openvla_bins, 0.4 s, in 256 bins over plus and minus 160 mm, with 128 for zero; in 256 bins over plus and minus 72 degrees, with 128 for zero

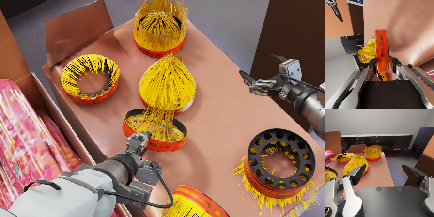R 238 -118 1021, -51 -56 66, 85 -44 28, 100. L -40 76 947, 28 -29 92, -28 89 37, 31. Camera 1710, 0 -53 -85

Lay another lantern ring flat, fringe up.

128 128 128 128 128 128 255 122 141 140 138 130 117 53
